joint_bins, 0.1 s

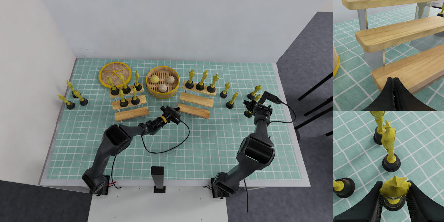R joints -30 100 -67 0 21 4, 405 -524 145, 56 -37 -74, -54 -84 1, 27. L joints -45 127 -68 0 -37 0, 413 -97 69, 68 -67 -29, -70 -71 0, 0. Camera -89 -18 1022, 46 -1 -89, 2 -100 2

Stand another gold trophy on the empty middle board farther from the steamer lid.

134 123 129 128 131 129 52 128 128 128 129 128 127 0
